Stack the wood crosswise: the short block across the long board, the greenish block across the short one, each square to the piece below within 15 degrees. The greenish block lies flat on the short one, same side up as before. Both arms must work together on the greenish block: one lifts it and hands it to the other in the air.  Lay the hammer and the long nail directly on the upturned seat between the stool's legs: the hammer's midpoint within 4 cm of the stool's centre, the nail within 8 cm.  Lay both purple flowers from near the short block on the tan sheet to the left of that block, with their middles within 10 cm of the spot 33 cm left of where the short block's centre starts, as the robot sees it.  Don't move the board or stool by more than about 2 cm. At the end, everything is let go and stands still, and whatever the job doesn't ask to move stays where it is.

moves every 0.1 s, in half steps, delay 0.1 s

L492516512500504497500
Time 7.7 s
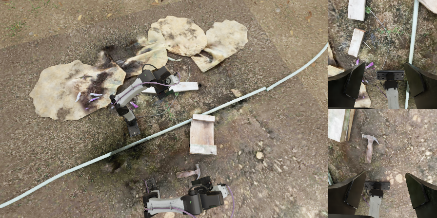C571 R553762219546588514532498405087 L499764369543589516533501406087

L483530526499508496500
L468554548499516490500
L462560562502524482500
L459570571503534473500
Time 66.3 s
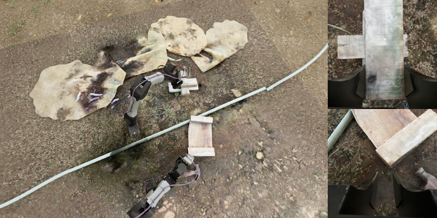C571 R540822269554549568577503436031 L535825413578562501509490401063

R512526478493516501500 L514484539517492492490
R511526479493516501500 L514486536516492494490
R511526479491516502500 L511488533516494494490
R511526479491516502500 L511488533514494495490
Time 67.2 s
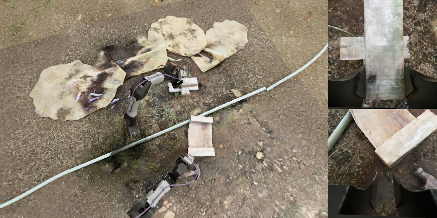C571 R541821269555549568577503436031 L535824414579561502509491401063

R509526481491514502500 L513488532514494495490
R509528481491514502500 L513488532514494495490
R511526479491514502500 L512490530514494495490
R511526479491514502500 L510490529514494495490
R509526481491514502500 L510490526512494495490
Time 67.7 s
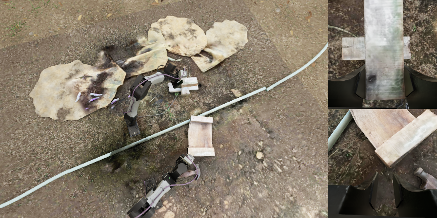C571 R541821269555549568577503436031 L535824415579561503510493401063

R509526481491514502500 L509492524512496495490
R509526481491514502500 L508492523510496496490
R509528481491514502500 L508492523510496496490
R509526481491514502500 L509492522510496496490
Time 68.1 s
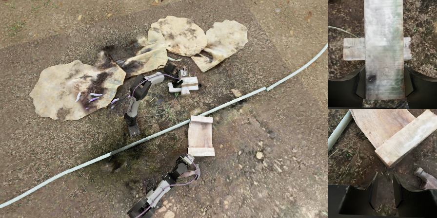C571 R541821269555549568576503436031 L536824415579561504510493401063

R509526481491514502500 L509492522510496496490
R508524482493512501500 L508492523510496496490
R508524482493512501500 L508492523510496496490
R508524482493512501500 L509492522510496496490
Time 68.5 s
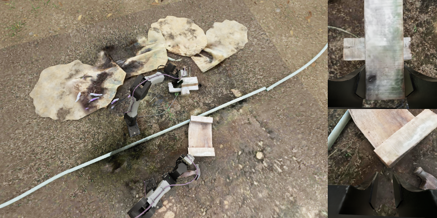C571 R541822269556549567576503435031 L536824415579561504510493401063

R508522482493512501500 L508498523510496496490
R508522482493512501500 L506504524510496496490
R508522482493512501500 L505510526510496496490
R508522482493512501500 L506514524510496496490
R508522482493512501500 L503518524510496496490
R506520486493510501500 L503514524510496496490
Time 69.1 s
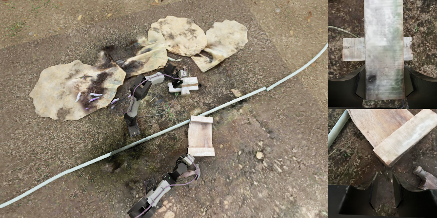C571 R541823268557550566575502434031 L536825415579561504510493401063

R505512490494506500500 L502512526510496496490
R503504497 L499510525510496496490
R501502499 L497512527512496495490
L496514525510496496490
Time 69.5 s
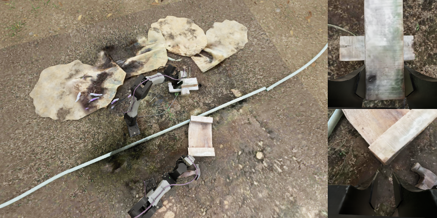C571 R542824267559551562573501431031 L535828415579561504510493401063

L495516527510496496490
L496514525512498495490
L495514524512498495490
L493516522512498495490
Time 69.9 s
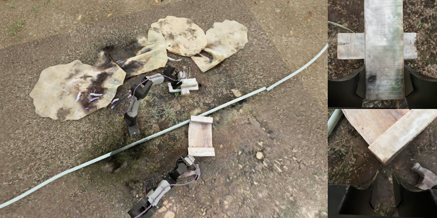C571 R542824267559551562572501431031 L534830415579561504511493401063

L492520521510498496490
L500500500500500500490
L500500500500500500490
hold
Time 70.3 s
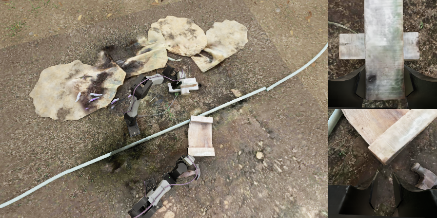C571 R542825267559552562572501431031 L534831416580559505511494401063

hold
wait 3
R504514504501500499500 L499500501500500500525
R507530507503502497500 L499502501500500500525
R511542512 L499502501500500500523
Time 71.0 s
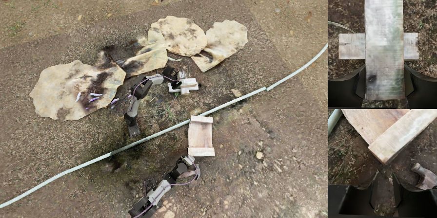C571 R542826267559552562572501431031 L534831416581559505510494401075

R518538516506502495500
R526514525509502489500 L487482501
R530496530510502488500 L475464499
R531482531512502489500 L459440497
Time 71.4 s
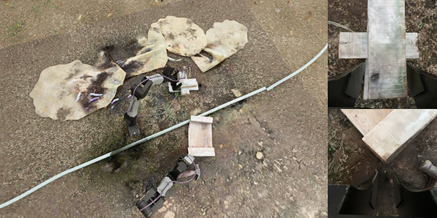C571 R543836268558554561572500431031 L534831416580559505510494401087

R531478528509502492500 L445416496
R530478527506502495500 L434402493
R530480527504502496500 L428408487
R530480527506502497500 L426430479
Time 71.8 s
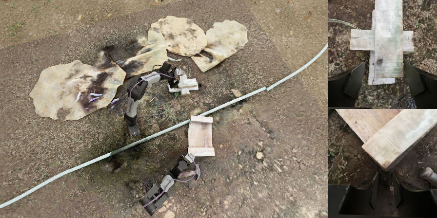C571 R545836270560551562572499431031 L527819417581558507512495401087

R529480528506502497500 L427446474497504506500
R530480530507500496500 L446470474497504506500
R530480530507500496500 L466484477496504504500
R527480529506500497500 L481494479
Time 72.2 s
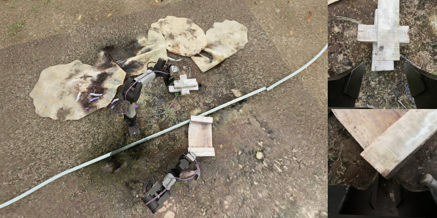C571 R548836273560551561572499431031 L519811417581558507512495401087

R530480530506502497500 L487496482
R527480527504502496500 L488494487
R523480522504502496500 L488494487
R518480519506500497500 L488494490
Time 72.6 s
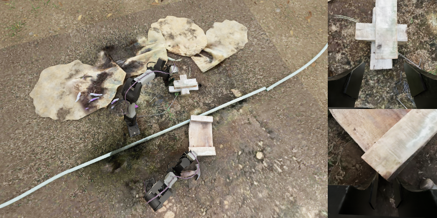C571 R550836274560551561572499430031 L519811416581559506511494401087

R518480519506500497500 L488494490
R518480519506500497500 L488492490
R518478519506500497500 L488494490
R518480519506500497500 L488494490
R518480519506500497500 L488494490
R518480519506500497500 L488494490
R518480519506500497500 L488492490
R518480519506500497500 L490490493
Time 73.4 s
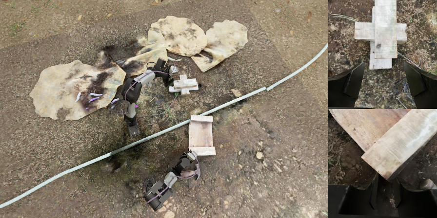C571 R550836274560551561572499430031 L518812415580559505511493401087

R518480519506500497500 L494488497
R518478519506500497500 L496490498
R518480519506500497500 L496492498
R518480519506500497500 L496492498
R518480519506500497500 L497492497
R518478519506500497500 L499494499
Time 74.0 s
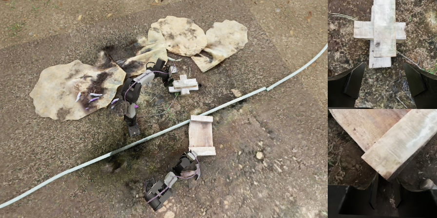C571 R550836274560551561572499430031 L517811415580559505511493401087

R518478519506500497500 L499494499
R518480519506500497500 L499496499
R518480519506500497500 L499494499
R518478519506500497500 L499496499
R518478519506500497500 L499494499
R518480519506500497500 L499494499
R518480519506500497500 L499494499
R518480519506500497500 L499494499
R504474504506500497500 L491494490501494504500
R492470491506500497500 L482496484501486510500
R476462474 L467498470499474520490
R459460456 L456502467499462528490
